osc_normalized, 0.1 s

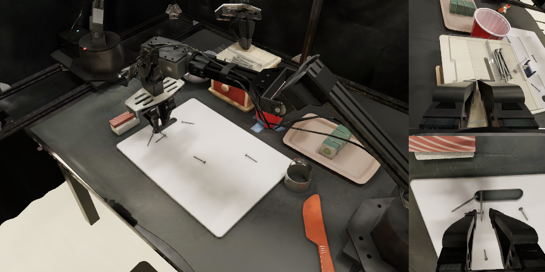R -88 114 35, -1 5 -100, 100 -5 -2, 18. L 242 98 124, -42 -70 -58, -90 25 35, 0. Camera -473 -381 619, 52 47 -71, 67 -75 0

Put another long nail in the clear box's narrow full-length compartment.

[0.003, -0.001, -0.015, 0.000, 0.000, 0.000, 0.42, -0.002, 0.003, -0.003, 0.000, 0.000, 0.000, 1.00]
